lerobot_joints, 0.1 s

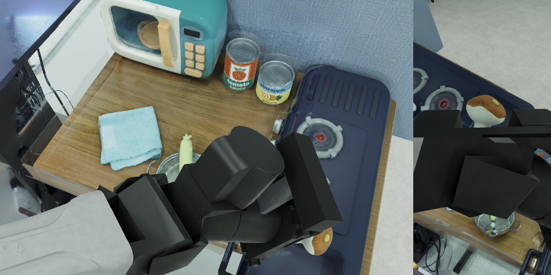R joints -37 59 29 -7 17 13, 208 -206 113, 43 -69 -58, -85 -53 0, 17. Camera 23 -163 603, 49 20 -85, 37 -93 0
{"j1.pos": -36.6, "j2.pos": 59.4, "j3.pos": 28.8, "j4.pos": -6.9, "j5.pos": 17.2, "j6.pos": 12.7, "grip.pos": 23}

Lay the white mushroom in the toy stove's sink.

{"j1.pos": -41.4, "j2.pos": 60.5, "j3.pos": 28.8, "j4.pos": -9.0, "j5.pos": 17.3, "j6.pos": 19.8, "grip.pos": 20}
